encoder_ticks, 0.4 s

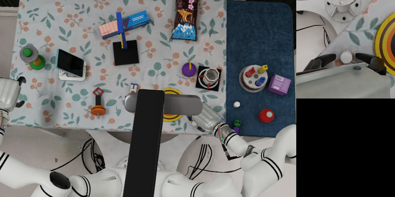R joints 38 -73 -18 -103 -84 57 -18, 262 -195 18, -18 18 -97, 71 70 0, 36, tips -4 73 130, -2 131 137, -12 91 82, -30 90 78, -49 95 76. L joints -37 -45 39 -108 74 89 1, 324 443 185, 23 -29 -93, 96 -6 26, 63, tips 16 56 135, 17 137 142, 22 87 83, 39 88 76, 57 95 71. Camera 70 -19 1449, 20 1 -98, 5 -100 0
2480,1215,1849,877,1090,2700,1841,36,-4,73,130,-2,131,137,-12,91,82,-30,90,78,-49,95,76,1626,1534,2490,823,2890,3066,2065,63,16,56,135,17,137,142,22,87,83,39,88,76,57,95,71

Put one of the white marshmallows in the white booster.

2481,1214,1849,880,1090,2699,1843,14,-4,83,127,-2,122,134,-12,91,82,-30,90,78,-49,95,76,1626,1534,2490,823,2890,3066,2065,68,16,57,135,17,136,142,22,87,83,39,88,76,57,95,71
